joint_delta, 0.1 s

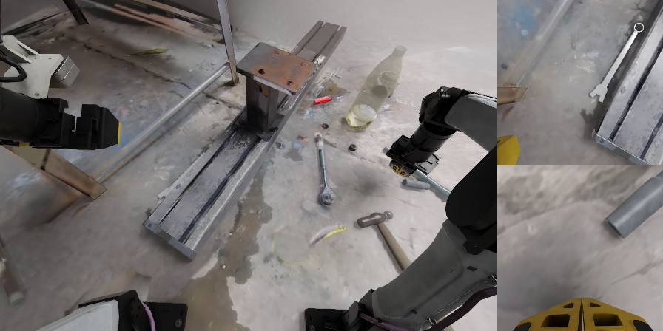R joints -25 119 94 -59 9 25, 368 -426 77, 2 -18 -98, -77 -63 9, 0. L joints 13 76 97 -83 6 11, 273 276 322, 48 1 -88, 1 -100 -1, 94. Camera 57 -12 577, 53 3 -84, 3 -100 -1

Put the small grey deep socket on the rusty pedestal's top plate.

R526501494522644700500
